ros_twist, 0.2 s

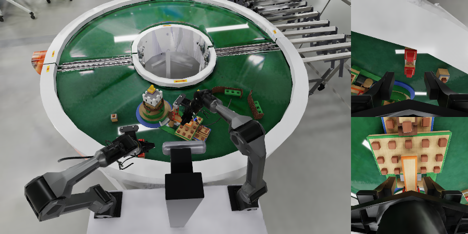R 383 -69 90, 17 23 -96, -82 57 -1, 53. L 197 166 122, 35 -2 -94, -9 99 -6, 50. Camera -181 28 920, 57 -4 -82, -5 -100 1

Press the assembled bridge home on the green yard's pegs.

right_twist: {linear: {x: -0.008, y: -0.013, z: -0.023}, angular: {x: 0.06, y: -0.02, z: -0.05}}
right_gripper: {position: 0.053}
left_twist: {linear: {x: 0.000, y: 0.000, z: 0.000}, angular: {x: 0.02, y: 0.00, z: 0.00}}
left_gripper: {position: 0.051}
